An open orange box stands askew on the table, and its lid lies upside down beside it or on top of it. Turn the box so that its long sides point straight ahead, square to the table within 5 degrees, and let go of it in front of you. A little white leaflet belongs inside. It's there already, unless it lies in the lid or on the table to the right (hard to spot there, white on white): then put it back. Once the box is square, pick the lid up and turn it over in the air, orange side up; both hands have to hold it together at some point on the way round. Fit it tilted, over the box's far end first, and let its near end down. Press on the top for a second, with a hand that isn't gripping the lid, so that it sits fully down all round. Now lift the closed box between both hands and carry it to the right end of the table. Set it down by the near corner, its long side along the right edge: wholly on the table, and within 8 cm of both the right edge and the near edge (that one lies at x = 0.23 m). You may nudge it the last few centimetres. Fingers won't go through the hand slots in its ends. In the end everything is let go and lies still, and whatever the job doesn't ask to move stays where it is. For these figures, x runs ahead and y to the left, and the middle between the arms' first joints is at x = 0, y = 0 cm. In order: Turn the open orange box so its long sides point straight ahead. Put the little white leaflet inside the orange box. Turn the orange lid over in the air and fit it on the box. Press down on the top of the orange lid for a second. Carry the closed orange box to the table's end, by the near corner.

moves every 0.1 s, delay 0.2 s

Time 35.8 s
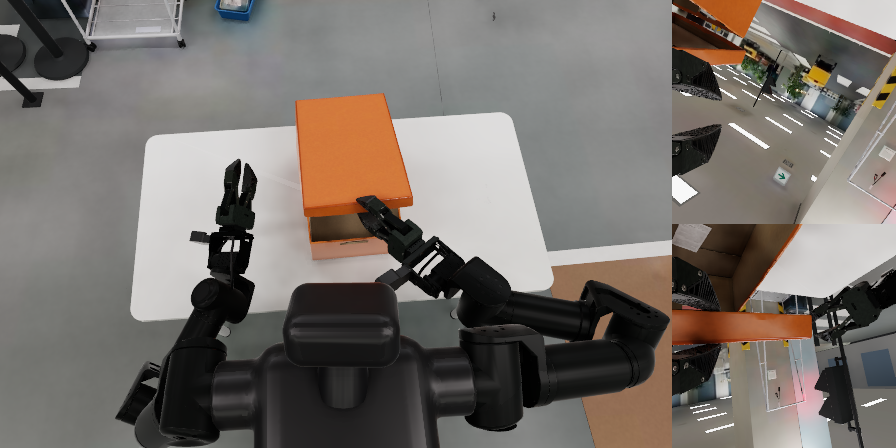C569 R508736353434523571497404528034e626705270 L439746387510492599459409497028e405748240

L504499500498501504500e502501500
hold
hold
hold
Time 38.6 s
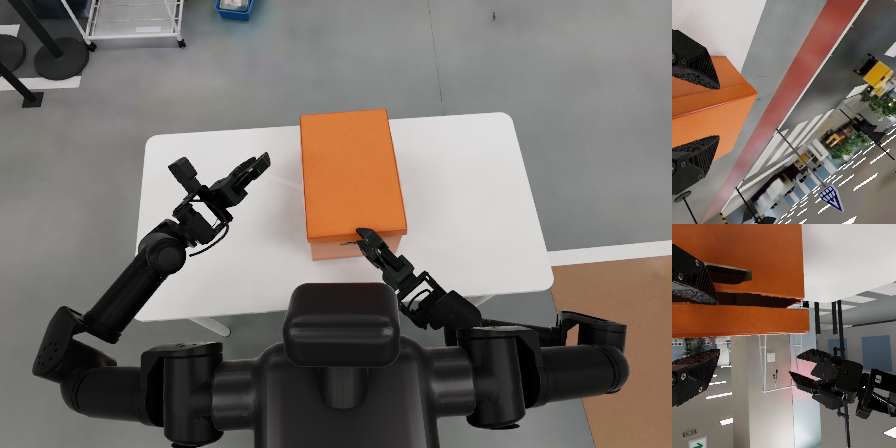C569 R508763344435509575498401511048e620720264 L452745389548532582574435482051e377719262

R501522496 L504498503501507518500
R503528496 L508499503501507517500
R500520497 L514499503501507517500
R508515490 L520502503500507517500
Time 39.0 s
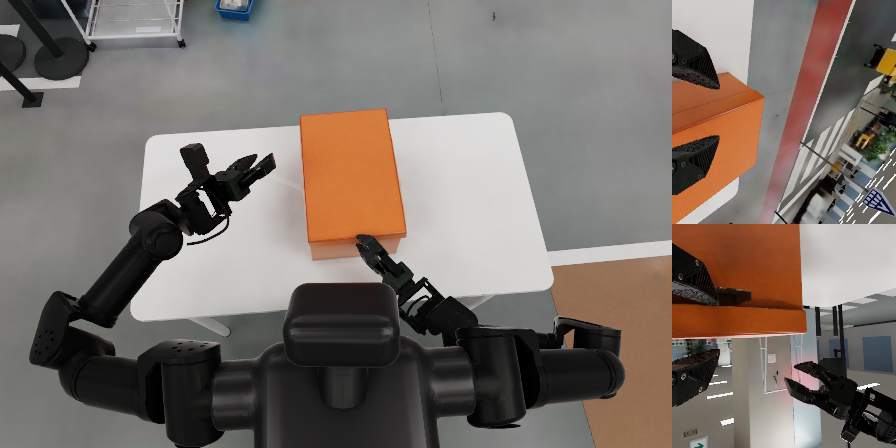C569 R509769342435509575498401511048e619722262 L454745390546544577586457473051e378716269

R516509483 L524502504501508517500
R518507482 L530503504501508517500
R515505485 L534505504501508517500
R508503491 L538505503501508516500
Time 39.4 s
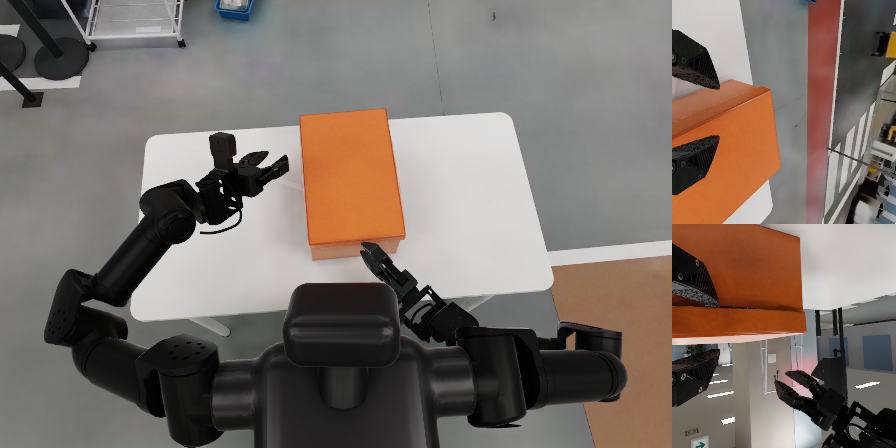C569 R513773337435509575498401511048e620721260 L463747391541554573591480464051e383716281

R503504496 L536506503500506514500
R500502499 L530505503500505511500e526504528
R500502499 L529506503500505511500
R500503499 L532507503500505512500
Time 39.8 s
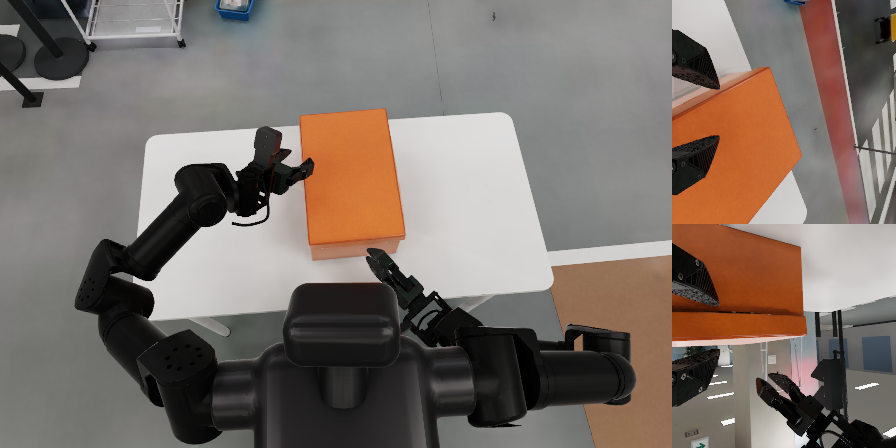C569 R515773335435510575498401511048e622718260 L477750391536562570589499455051e394717295

R500503499 L531505502500505511500
R500503499 L527505502500505510500
R500502499 L524505503500504509500
R500502500 L521505502501503508500
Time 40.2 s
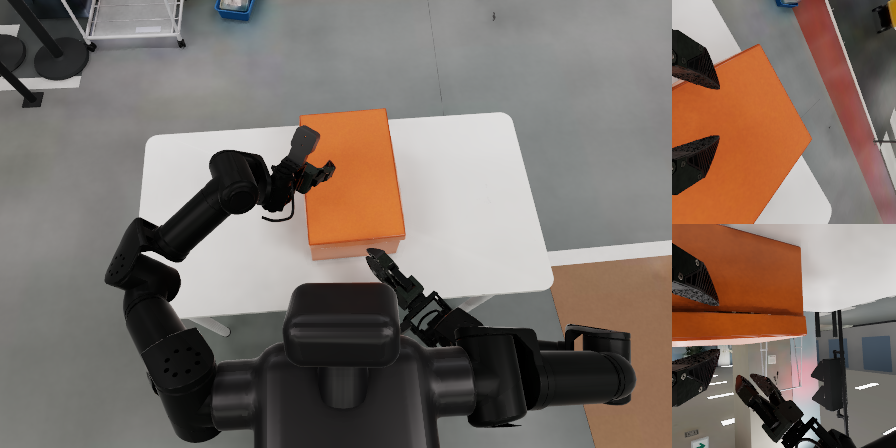C569 R515773335435510575498401511048e622718259 L489752392530567568585513449051e405717304

R500502500 L516505502501503507500
L513504501500502506500
L510503501500501505500
L509502501499502503500
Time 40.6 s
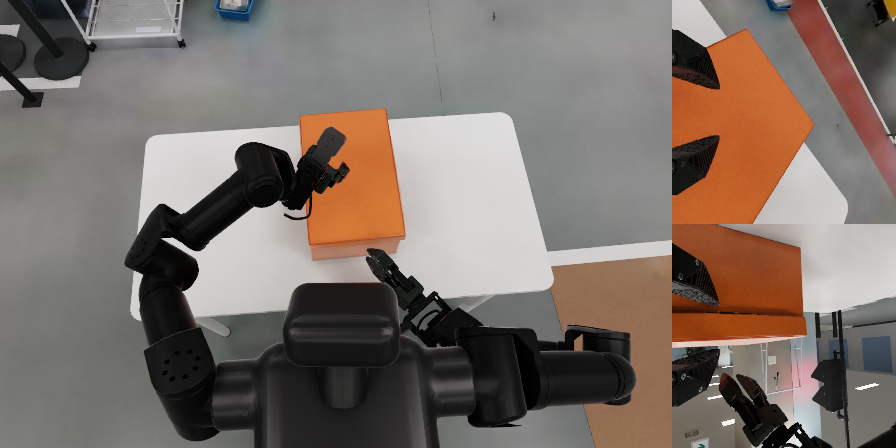C569 R515773335435510575498401511048e622718259 L497754393526569568581523446051e414715310

L507502501499502503500
L506502502500501503500
L507503501500501503500
L506502500500501503500
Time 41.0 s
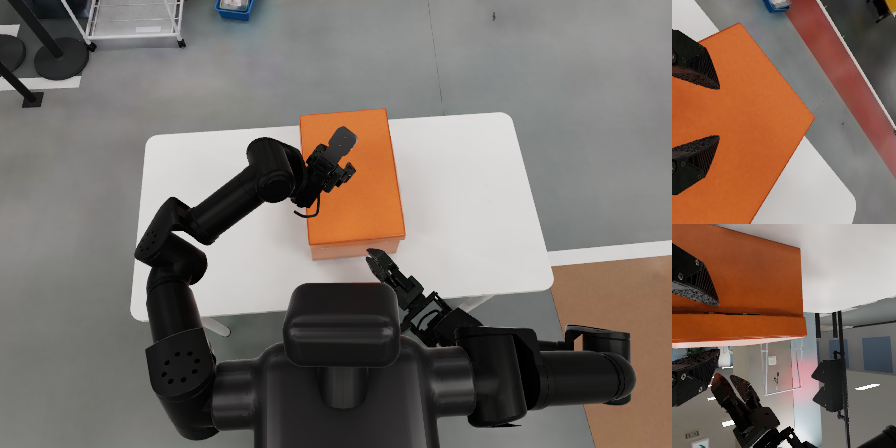C569 R515773335435510575498401512048e622718259 L500754393525570567578526444051e418714313

L503501501
hold
hold
hold
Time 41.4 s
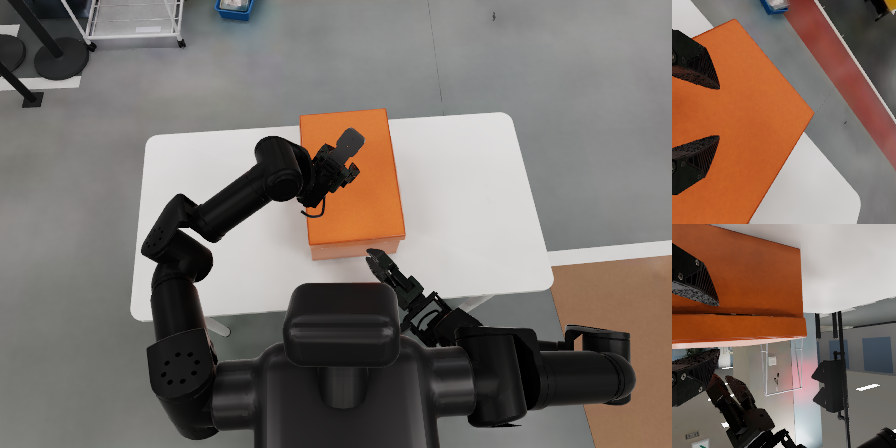C569 R515774335435510575498401512048e622718259 L501755393524571567578527443051e420714314

hold
R507501500499501502522 L500503500
R513502500498502504522 L500506500
R525505499495504506517 L500513499
R534507499493506508507 L499519498
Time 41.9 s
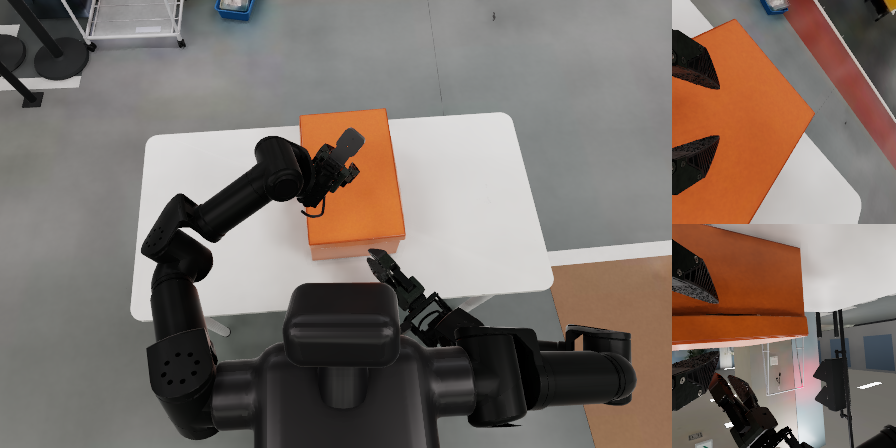C569 R517774335436509576501401514064e622716259 L501755393524571567578528443051e420714313

R530506500495505505500 L499517498
R530506501494506506500 L500517498
R533506503492507509500 L500519499
R528506503494506506500 L499518498
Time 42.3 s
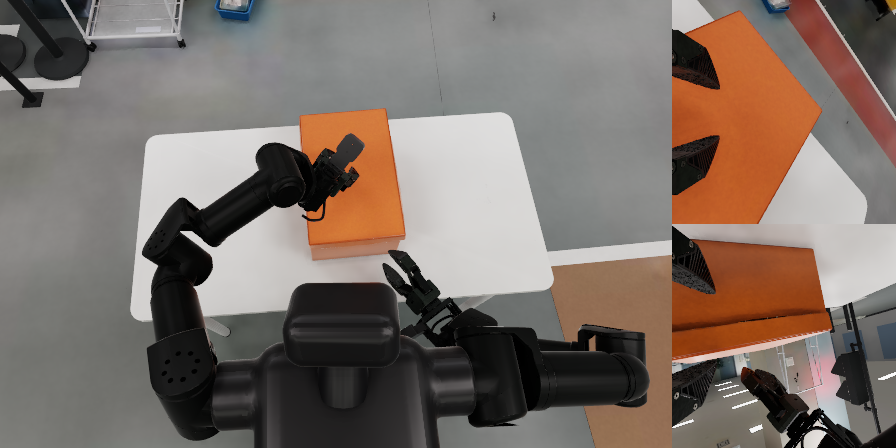C569 R531777335442510581517404524070e625710259 L501762393524570567578528443051e419717312

R523505507495505506500 L498515498
R520505509494506508500 L498513499
R520505511495506507500 L499513498
R511502506497503504500 L499509499
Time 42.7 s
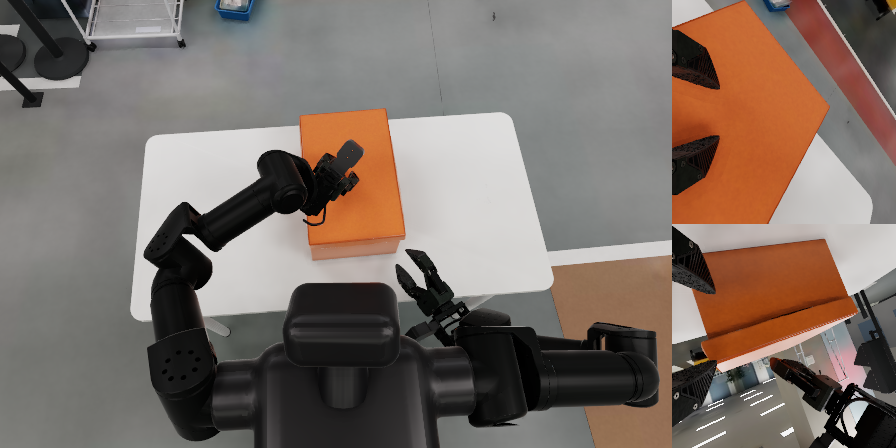C569 R540780337448512584528409530070e626707259 L501767393524571567577528443051e419718311

R508501507497502503500 L498509498
R507501509497503504500 L498509497
R507501510498503503500 L497510496
R505501508498503503500 L497510496
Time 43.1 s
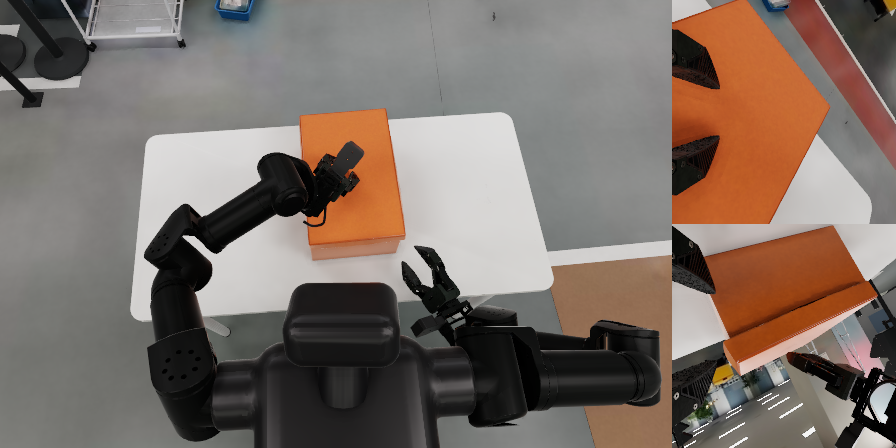C569 R544781339451514586535413534070e627706259 L502768394524570568578528444052e419719310

R504500507498502503500 L497511496
R503500507498502503500 L497511496
R504501507498502503500 L497512495
R503500506499502502500 L497512495
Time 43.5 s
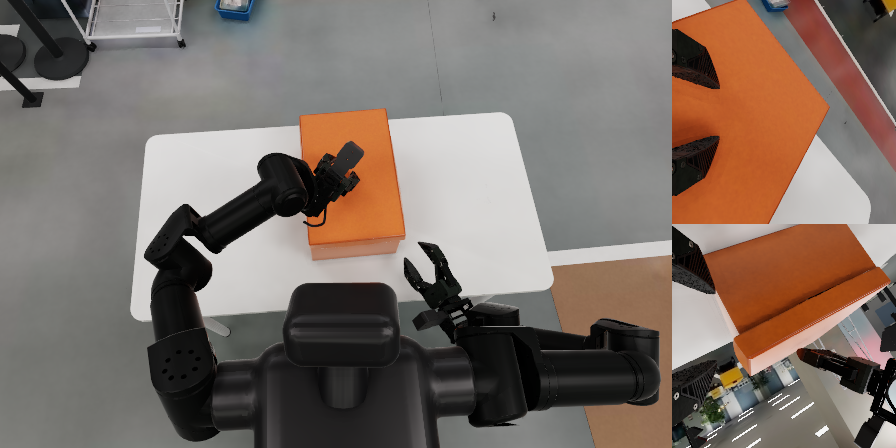C569 R546782342454515587541416536070e627707260 L502768394524569568578528444052e419719310

R502500504 L497512495
L497512495
L497512495
L497512495
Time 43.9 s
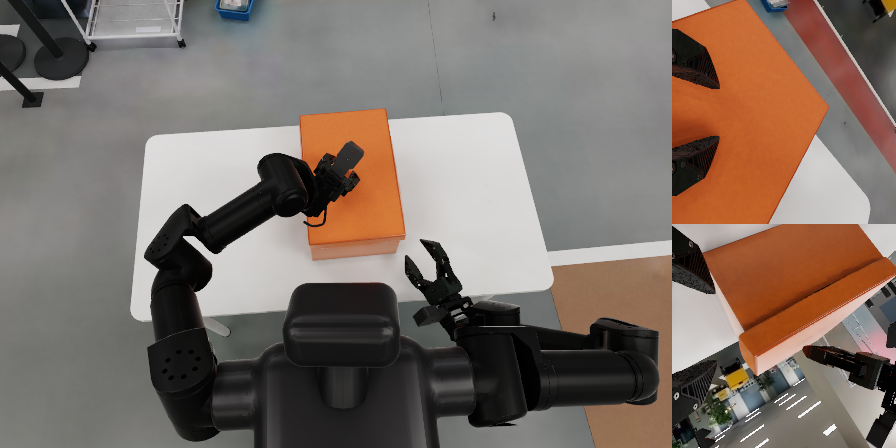C569 R546782343455515588542417536070e626707260 L502768394525569568578528444052e419719310

L496512495
L496512494
L497512494
L496512495
L496512494
L497512494
L497512494
L496512494
L496512494
L497512494
L497512495
L496512494
L496512494
L497512494
L497512494
R501501503499500502500 L494499494
R502502506498502503500 L492487494
R505504511496504504500 L483477496501503502500
R506505514494504506500 L477470500504504501500
R506505515495504506500 L474475500504504501500
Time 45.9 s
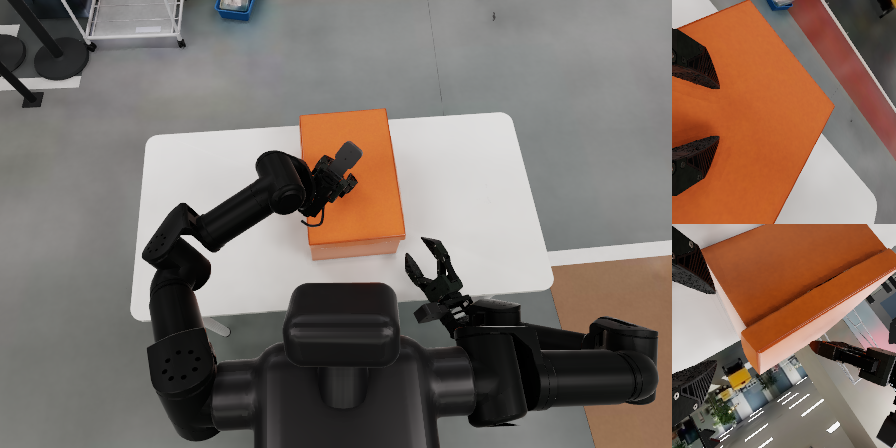C569 R547783346457516589547420537070e626708260 L499764392525571566576528442052e415717310

R507505516495505506500 L473480498505506500500
R506506517494505507500 L468484497506508501500
R507505518494505507500 L466486496506508502500
R508506521493507509500 L468491494507511502500
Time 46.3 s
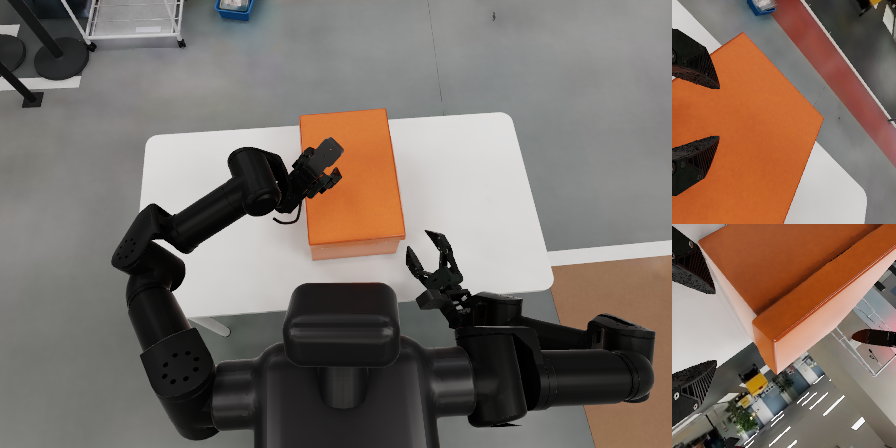C569 R551785353462520590558429540070e625710261 L485755391531566569570534437052e400711304

R509508525491508511500 L466497493509513502500
R509508528491508511500 L469509492510514503500
R508507530491508511500 L476517491509515503500
R506507530491508511500 L480524489508515503500
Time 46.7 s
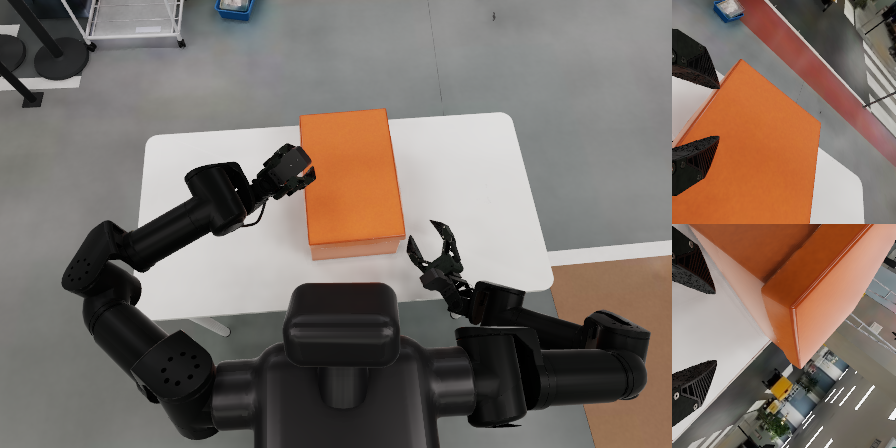C569 R555789362468525591571442541070e624713263 L474753391541557571558544431052e386706293

R505506531492508511500 L478524492509515502500
R504507533492508511500 L478527492509515502500
R503508534491508511500 L475527493509514503500
R501507535491508511500 L478527493508514503500
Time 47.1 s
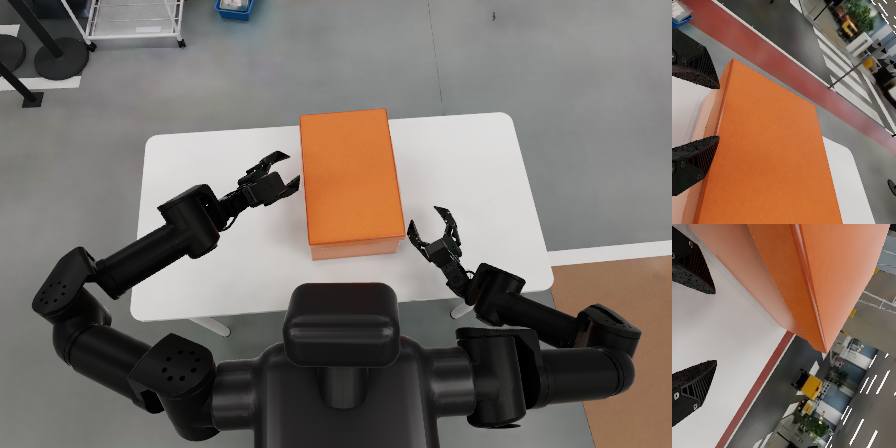C569 R558793376475534591585463537070e620719266 L466761388558547567537558427052e378705281

R499506536492508511500 L479528495508513503500
R498506537492508511500e483521511 L487534496508513503500
R498506536491508511500e481521513 L496540497508512502500
R498501523495506507500 L499527498504507501500e511519506
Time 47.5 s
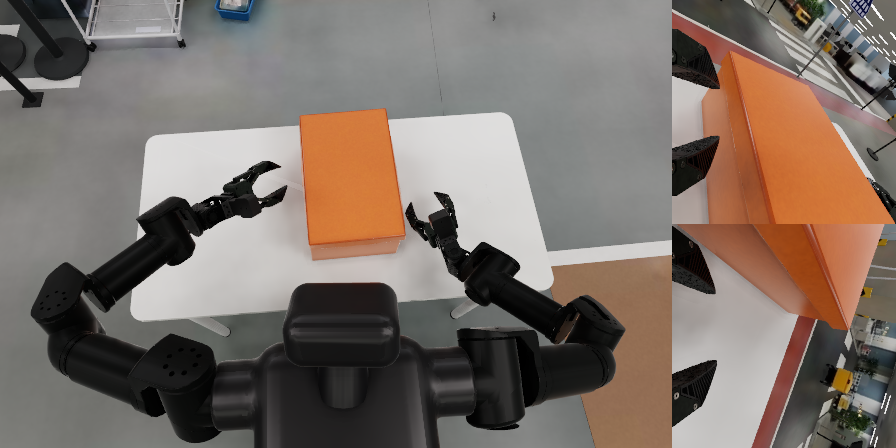C569 R558796388479541589593479532070e616724270 L461770386568541560521568429052e378709278

R498499518497504505500 L501525499502504501500
R499505516495504506500 L507521502505505501500
R499503518496504505500 L509525500504505501500
R499502514497503504500 L505522500502504500500
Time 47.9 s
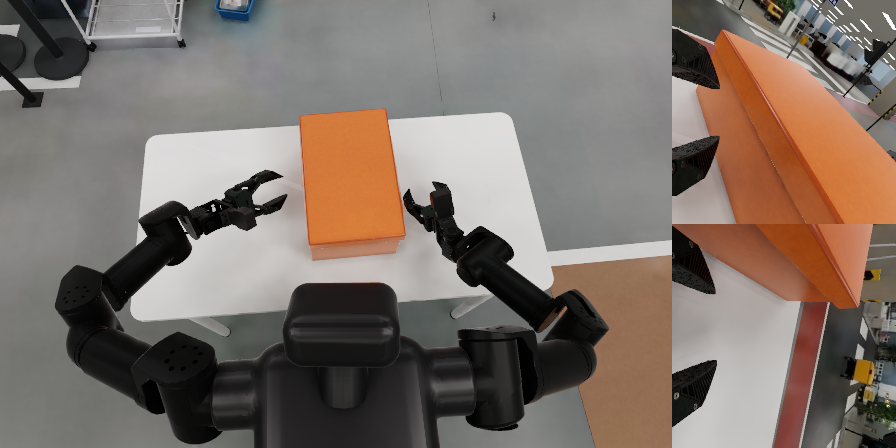C569 R558798397482546587596491525070e611729274 L463781385574538555513573433052e383715282

R498502510498502504500 L504517499501503500500
R499502508498501503500 L503514500501502501500
R498502506498501502500 L503511500502502501500
R499501505 L503509500
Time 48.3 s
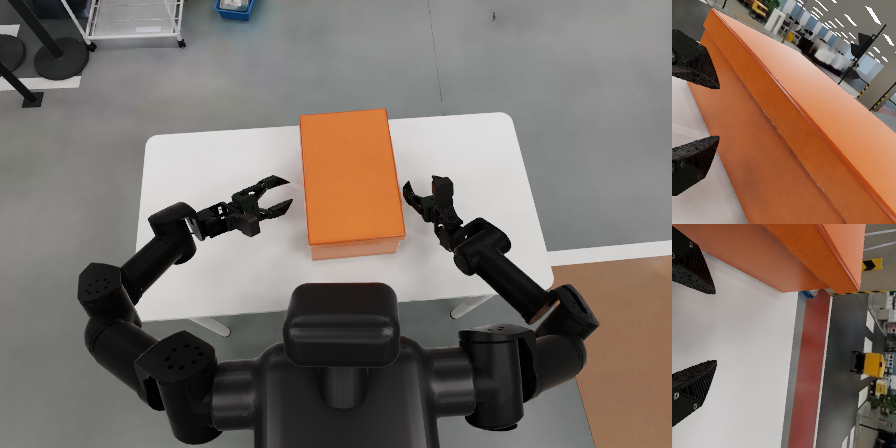C569 R558799402482548586597496522070e608731277 L465787385576537553509575434052e388720286

R499501504499501502500 L502509499501501500500
R500502504 L503508499501502500500
R499501504498501502500 L502508499
R499501503 L502507500501501500500
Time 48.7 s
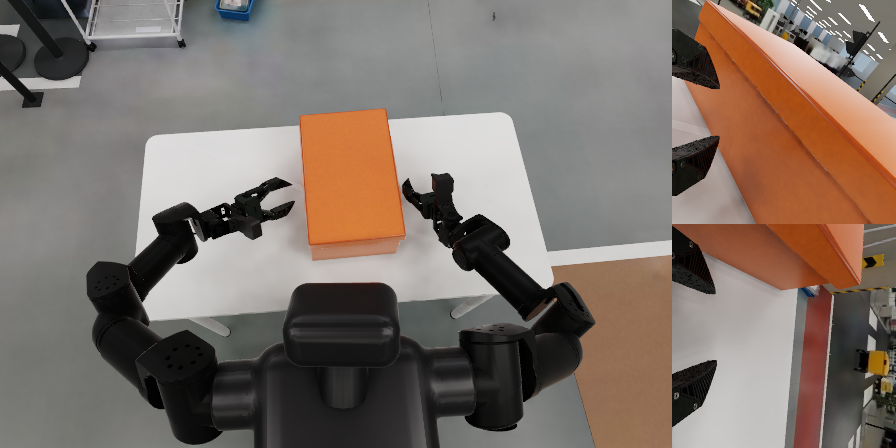C569 R558799404483549586598498521070e607732278 L467791385578536551507576436052e391722287

R499500503 L501504499
L500503499
hold
hold
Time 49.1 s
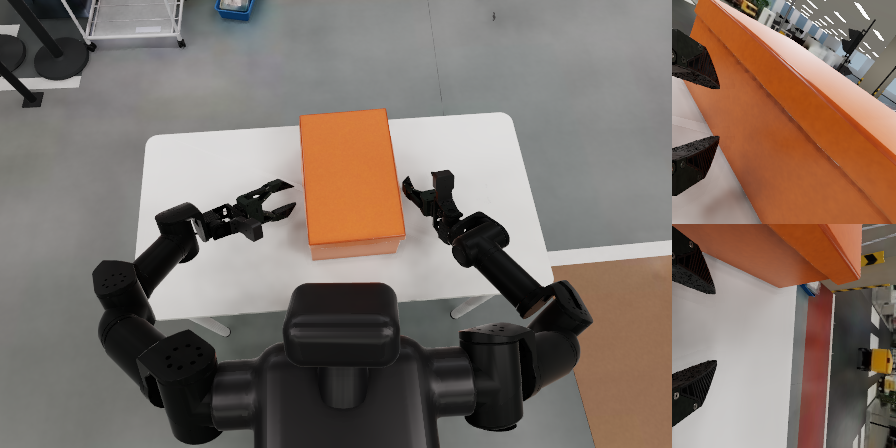C569 R558799405483550585598500520070e606732279 L467792385578536551506577436052e392723288

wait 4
R496500499 L504500500
R493500498 L506500501
R485500498 L513499501
R482500498 L515499501
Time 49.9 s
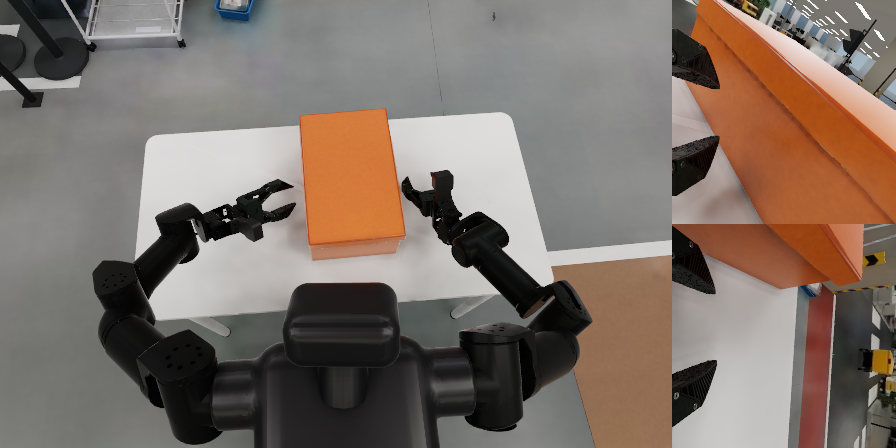C569 R557800404483550585598500520070e606733280 L468792385578536551506577436052e393723289

R484499498 L513499500
R488498499 L510500500
R489499499 L509500501
R489499499 L510499500
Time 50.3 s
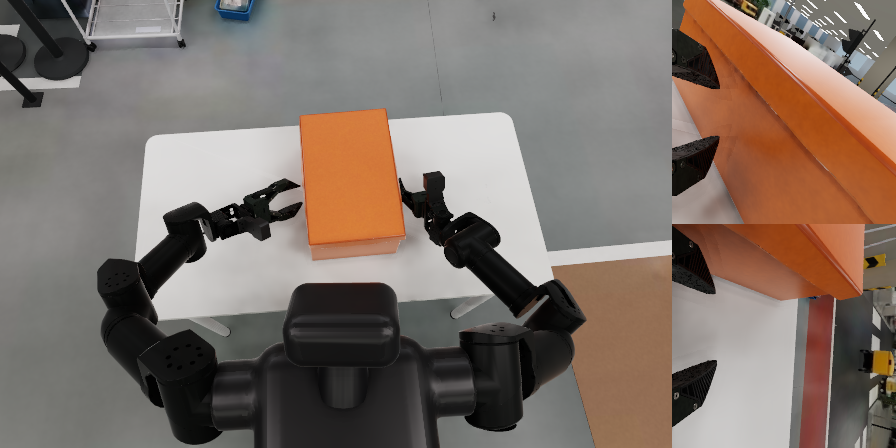C569 R551800404483550585598500520070e604734280 L472793386578536551506577436052e394724289

R491499499 L508499500
R493498499 L507500501
R491498499 L508499500
R488499498 L510499500
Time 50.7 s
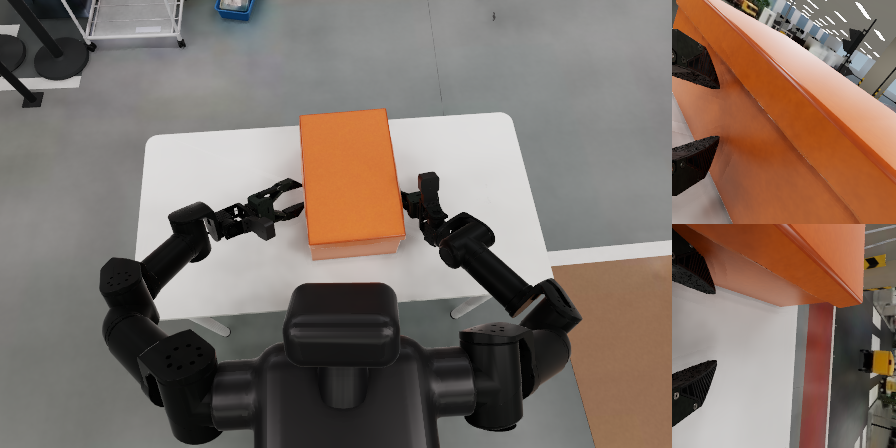C569 R549800404484550585598499519070e602735281 L475793386578536551506577436052e394724289

R487499498 L511498498
R487499497 L511497498
R487500497 L511496497
R488500497 L511496497
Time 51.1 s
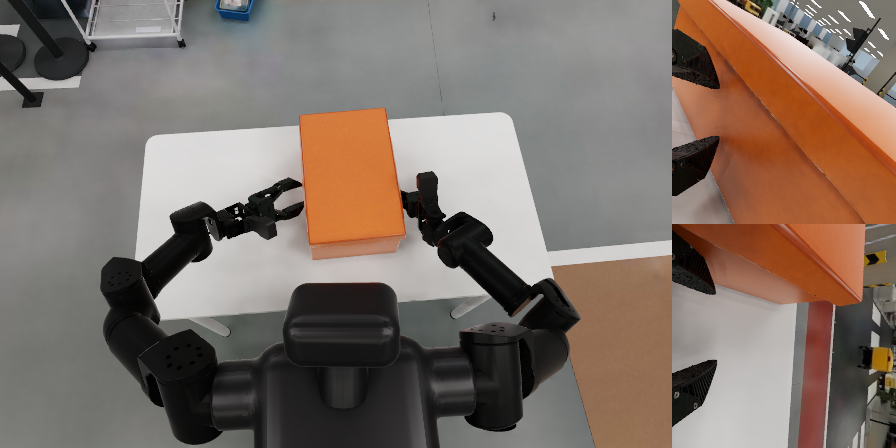C569 R549800404485550585598498518069e602735281 L474793387577537552506577436052e394724290

R488500496 L511496497500502498500
R488500496 L511496497500503498500
R488500496 L511496497
R488500496 L511496497
R488500496 L511496497
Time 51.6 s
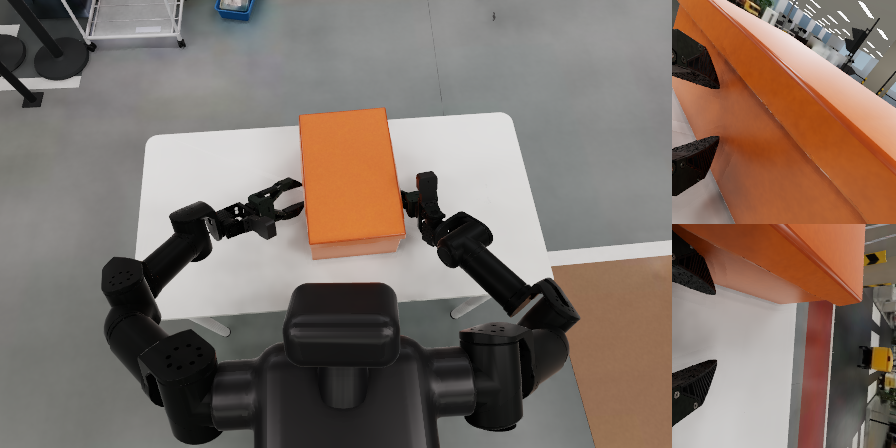C569 R549800404485550585598498518069e602735281 L474793387577537552506577436052e395724290

R488500496 L511496497
R488500496 L511496497
R488500496 L511496497
R488500496 L511496497
R488500496 L511496497
R488496496 L511492497
R489493496 L512489497
R490483497 L514479497
R493474499 L516469497
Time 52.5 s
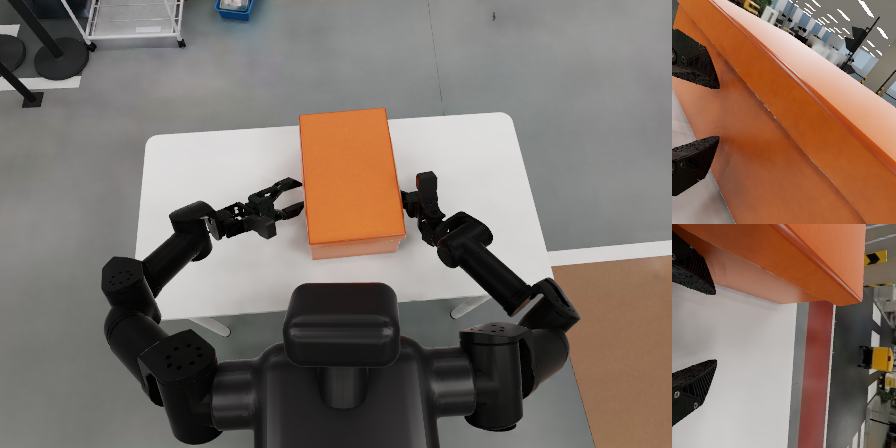C569 R549799403485551585598498518069e603734281 L474793386577538551505576436053e393723289

R494465501 L517461498501502497500
R494463501 L517459499501502497500
R493469501 L516465499502502498500
R492476500 L515472498502502498500
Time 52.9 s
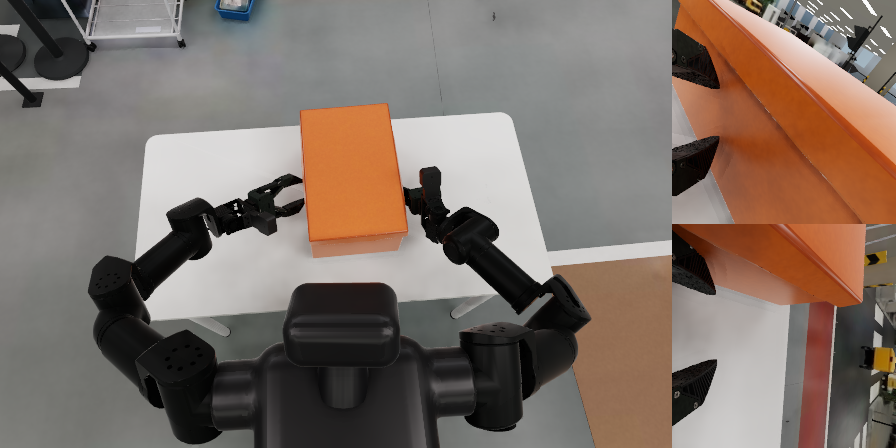C569 R550789403485551585598498518069e606731281 L476783387576539552506576435053e390720288

R491487498 L514482497501503498500
R490492499 L513487497501503497500
R489494499 L512490497501502497500
R489494499 L512491498501502498500
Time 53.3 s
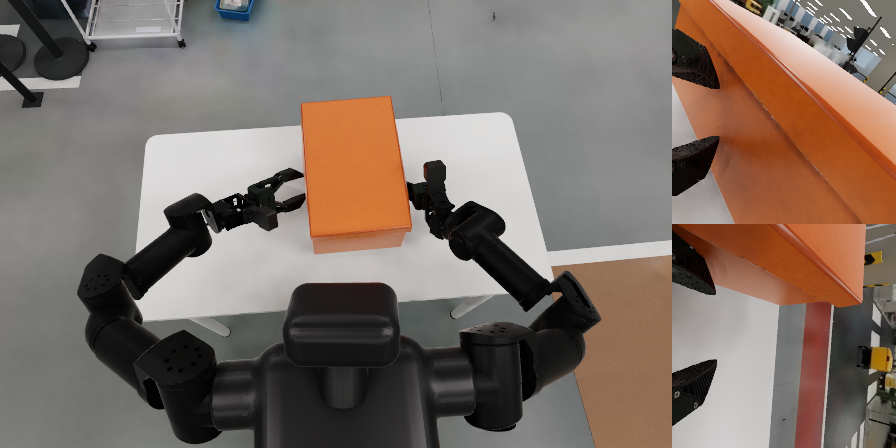C569 R551786404485551585598498518069e608729281 L477779387577538551505576436053e388718287

R489495499 L512490498501502498500
R489495499 L512490497501502498500
R489495499 L512490497501502497500
R489495499 L512490497501502497500
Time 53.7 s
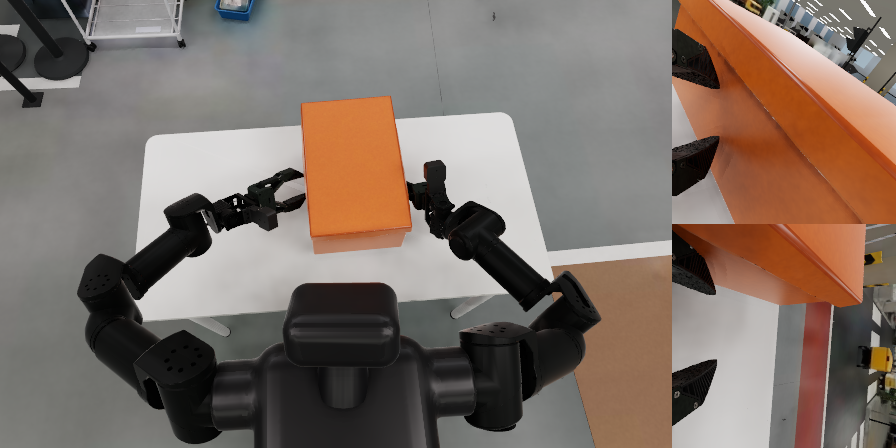C569 R551786404485551585598498518069e608729281 L477780387576539552505576435053e388718287

R489495499 L512490497501502497500
R489495498 L512490498501502498500
R489495498 L512490498501503498500
R489495498 L512490497501503498500
R489495499 L512490497501502497500
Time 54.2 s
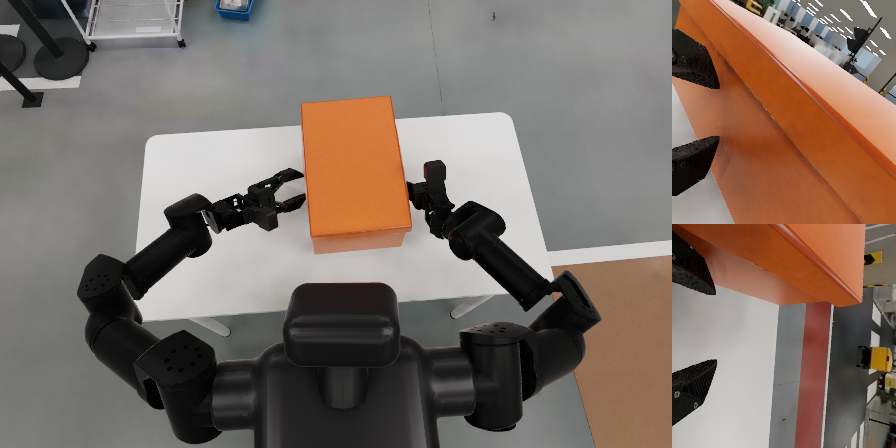C569 R551786404485551585598498518069e608729281 L477779387577538552505576435053e388718287

R489495499 L512491497501502497500
R489495498 L512491497501502498500
R489495498 L512490498501502498500
R489495498 L512490497501502498500
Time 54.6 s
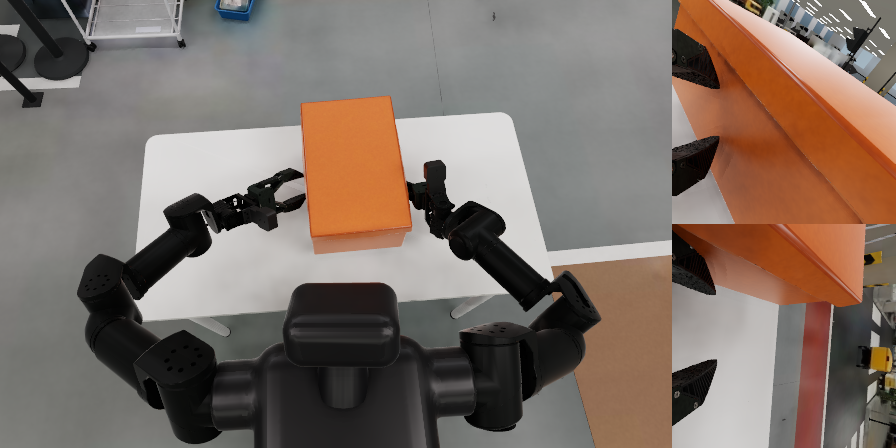C569 R551785404485551585598498518069e608729281 L477780387576538552506576435053e388718287

R489495498 L512490497501503498500
R489495498 L512490497501503497500
R489495498 L512490497501502497500
R489495499 L512491498501502498500
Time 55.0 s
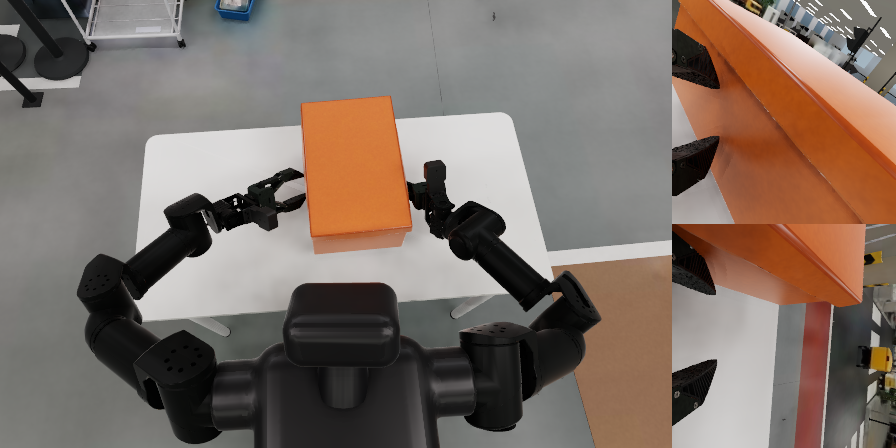C569 R551785404485551585598498518069e608729281 L477779387577538551505576435053e388718287

R489495499 L512491497501502498500
R489495498 L512490497501502498500
R489495498 L512490497501502498500
R489495498 L512490497501503497500
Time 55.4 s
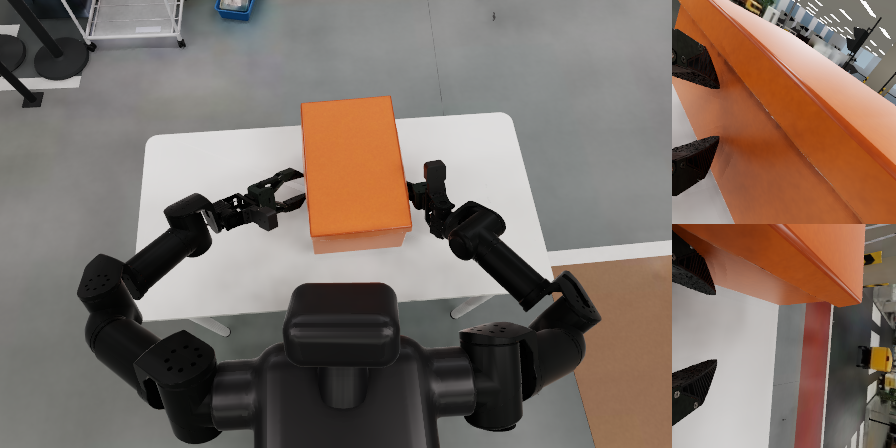C569 R551785404485551585598498518069e608729281 L477780387576539552505576435053e388718287

R489495498 L512490497501503497500
R489495498 L512491498501502498500
R489496498 L512491498
R490496499 L512490497501502498500
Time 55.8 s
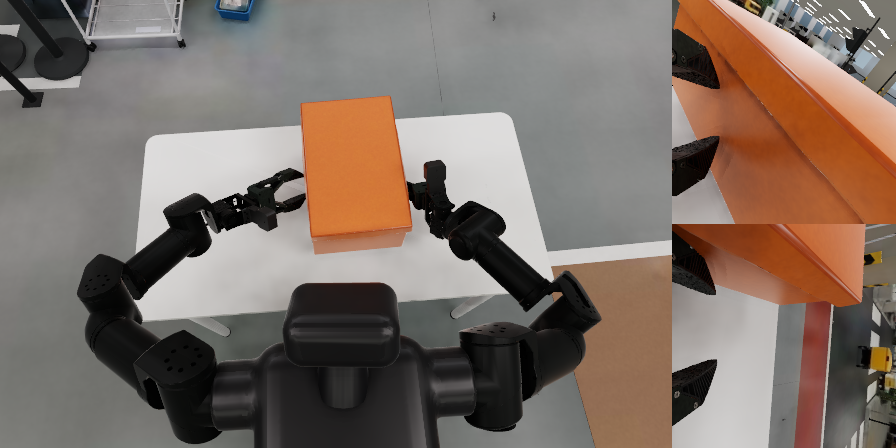C569 R551785404485551585598498518069e608729281 L476779387577538552506576435053e388718287

R490496499 L512490497501503498500
R489496498 L512490497501503497500
R489495498 L512491498501502497500
R489495498 L512491498501502498500
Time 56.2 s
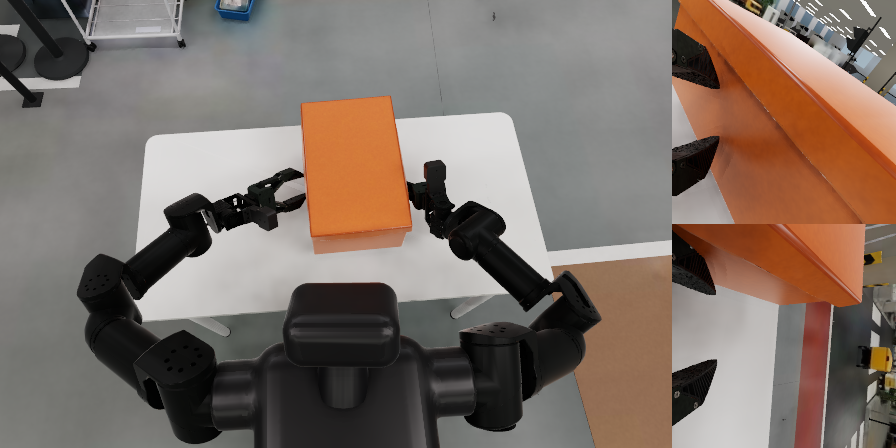C569 R551785404485551585598498518069e608729281 L477779387577538551505576435053e388718287

R489495498 L512491498501502498500
R490496499 L512490497501502498500
R490496499 L512490497501502498500
R490496498 L512490497501503498500
